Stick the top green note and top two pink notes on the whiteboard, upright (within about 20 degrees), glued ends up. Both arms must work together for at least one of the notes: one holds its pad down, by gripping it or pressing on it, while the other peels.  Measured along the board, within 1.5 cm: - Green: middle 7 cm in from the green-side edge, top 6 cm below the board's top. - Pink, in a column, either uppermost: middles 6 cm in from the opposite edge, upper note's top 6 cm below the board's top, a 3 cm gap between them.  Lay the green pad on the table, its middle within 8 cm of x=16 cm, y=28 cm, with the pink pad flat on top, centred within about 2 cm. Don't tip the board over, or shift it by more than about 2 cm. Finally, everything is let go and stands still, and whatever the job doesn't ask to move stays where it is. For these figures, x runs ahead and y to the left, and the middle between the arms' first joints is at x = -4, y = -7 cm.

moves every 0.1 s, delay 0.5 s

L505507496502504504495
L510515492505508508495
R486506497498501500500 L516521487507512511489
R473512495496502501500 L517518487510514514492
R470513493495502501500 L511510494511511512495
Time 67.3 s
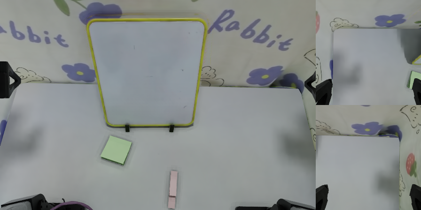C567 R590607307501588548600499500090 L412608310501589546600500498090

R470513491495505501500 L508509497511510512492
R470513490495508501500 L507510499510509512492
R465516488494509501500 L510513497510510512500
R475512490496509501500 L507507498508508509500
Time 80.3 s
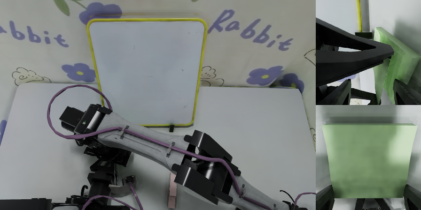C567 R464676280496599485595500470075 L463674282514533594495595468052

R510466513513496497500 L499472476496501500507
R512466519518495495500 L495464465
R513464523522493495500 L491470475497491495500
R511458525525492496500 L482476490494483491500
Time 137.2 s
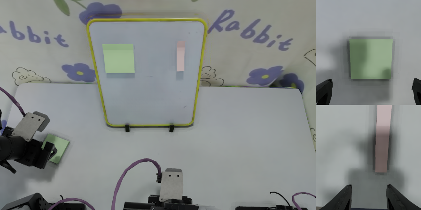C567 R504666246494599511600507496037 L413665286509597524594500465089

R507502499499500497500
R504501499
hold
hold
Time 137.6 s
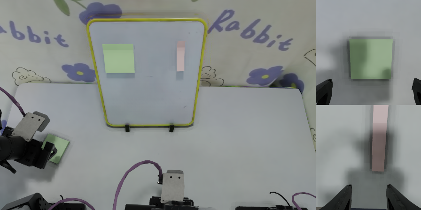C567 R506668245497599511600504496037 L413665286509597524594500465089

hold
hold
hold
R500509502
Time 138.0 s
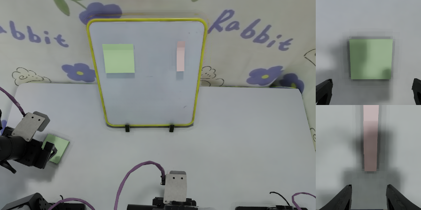C567 R508669244500599510600501496037 L413665286509597524594500465089

R500517503
R499520504
R495519505
R492515505501499503500
R491513505501499503500
R492510505
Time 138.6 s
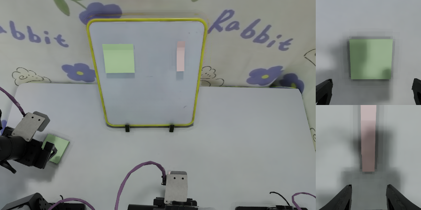C567 R510670244501600510600499496037 L413665286509597524594500465089

R493509506
R494509506
R495510506
R495508506
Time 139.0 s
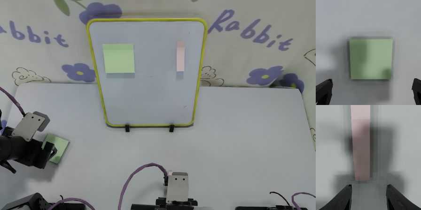C567 R510676244502599510600498496037 L413665286509597524594500465089

R495507505
R494506506
R495505505
R496504505
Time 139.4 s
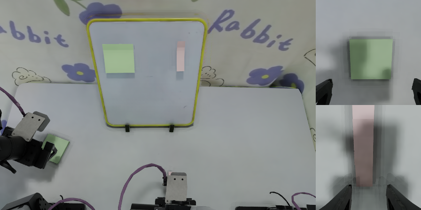C567 R510678244502600510600499496037 L413665286509597524594500465089

R496502505
R496501505
R496501505
R496501505
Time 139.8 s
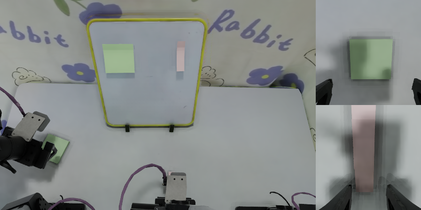C567 R509680244501600510600499496037 L413665286509597524594500465089

R497501504
R498501503
R498500502
hold
hold
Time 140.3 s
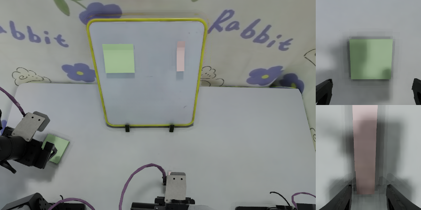C567 R509681245501600510600500496037 L413665286509597524594500465089

hold
hold
R500500501500501500495
R500500501500501500495
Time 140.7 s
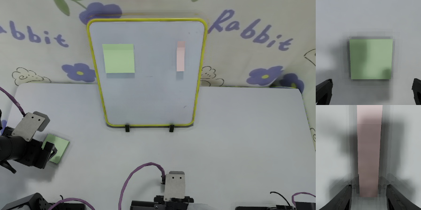C567 R508681245500600510600501497037 L413665286509597524594500465089

R500500500500501500495
R500499500500500500495
R500500499500500500495
R500500499500500500495
R500500499500500500495
R500500499500500500495
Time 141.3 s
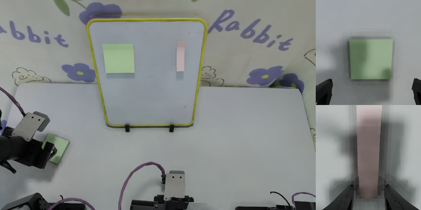C567 R509681246500599510600500496032 L413665286509597524594500465089

R500500500500500500495
R500500500500500500495
R500500500500500500495
R500499500500500500495
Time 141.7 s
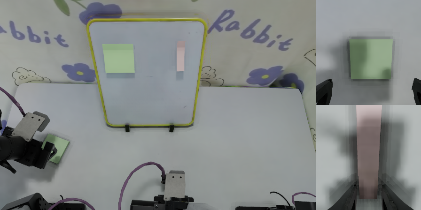C567 R509681246500599510600500496026 L413665286509597524594500465089

R500500500500500500495
R500500499500500500495
R500500500500500500495
R500500500500500500509
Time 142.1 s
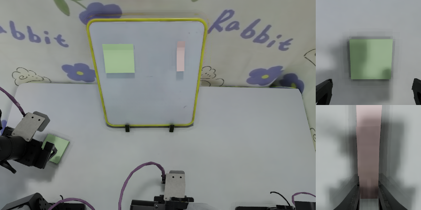C567 R509681246500599510600500496019 L413665286509597524594500465089

hold
hold
hold
R500489500
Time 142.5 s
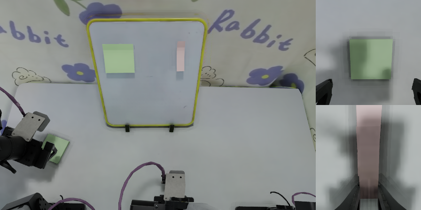C567 R509681246500599510600500496018 L413665286509597524594500465089

R500478500
R499467500
R497457500
R500454512505499502500
R505455523511499500500
R510464536518499498500
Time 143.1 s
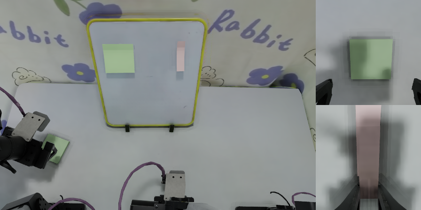C567 R509681246501599510600499496018 L413665286509597524594500465089

R510471545522499498500
R508479537519499498500
R506480540520499499500
R504478542522498500500
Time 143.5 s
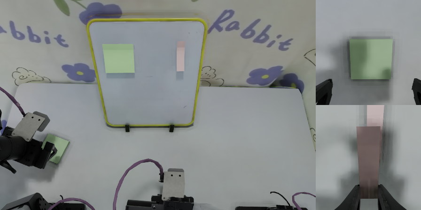C567 R507670247498599512600502496018 L413665286509597524594500465089

R503479538519498501500
R502479541520498502500
R502480544521498501500
R502482541520498501500
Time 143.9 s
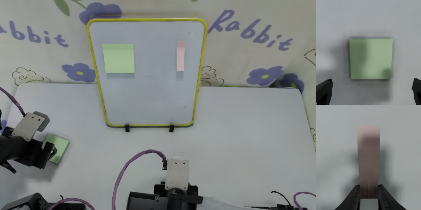C567 R510663258502595531600500497018 L413665286509597524594500465089

R502481544521498501500
R501480546522497502500
R501480546521498502500
R500479548522498502500
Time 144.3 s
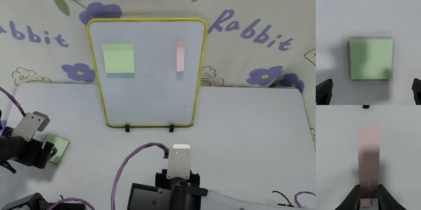C567 R511659270502588548600499497018 L413665286509597524594500465089

R498478549522497502500
R498478550522497503500
R497477548522497503500
R495476543520497504500
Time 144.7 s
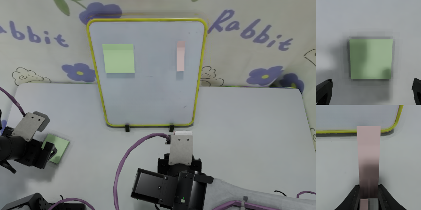C567 R512657281503580561600498498018 L413665286509597524594500465089

R493477537518498504500
R493478532516498504500
R494481525513499504500
R496485521511499503500
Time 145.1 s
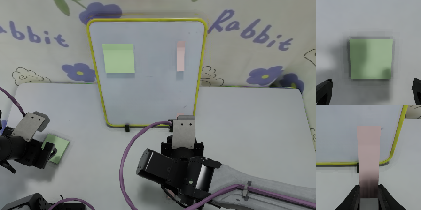C567 R515655296504567575600496499018 L413665286509597524594500465089

R496487518509499503500
R497489516508499502500
R498491515507500502500
R498492514507500502500
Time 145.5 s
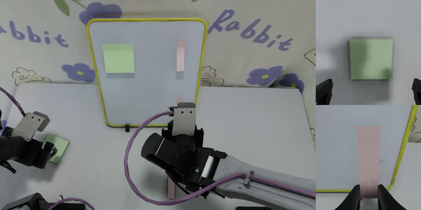C567 R514651305501556583600497500018 L413665286509597524594500465089

R499493514506500502500
R499493513506500502500
R499493510505500502500
R498494507504500502500
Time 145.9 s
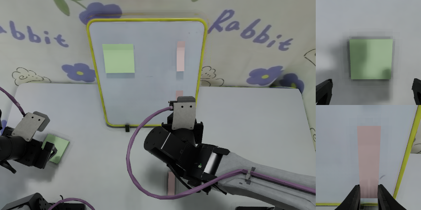C567 R514649308500552585600498501018 L413665286509597524594500465089

R499495505503500502500
R500496504503501502500
R500496504503501502500
R500496504503501502500
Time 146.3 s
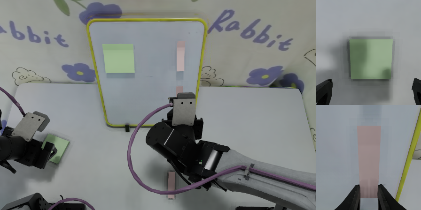C567 R514649311500549587600498501018 L413665286509597524594500465089

R500497503502501502500
R500498502
hold
hold
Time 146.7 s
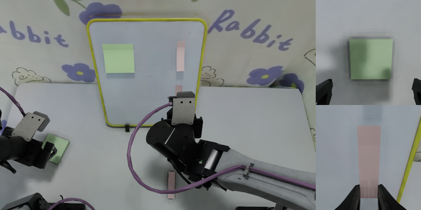C567 R514648312500548588600498502018 L413665286509597524594500465089

hold
hold
R500503505
R500505510500500501500
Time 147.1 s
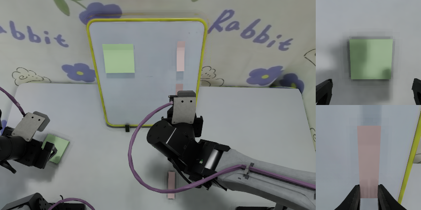C567 R514647313500546589600500501018 L413665286509597524594500465089

R499505512
R497504510
R494503507500497502500
R493503507500497502500
R493503506499497502500
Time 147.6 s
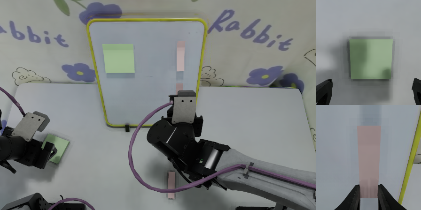C567 R514648314500546589600499500018 L413665286509597524594500465089

R494504506499497502500
R493503506499497502500
R493501504499497502500
R493501502499497502500
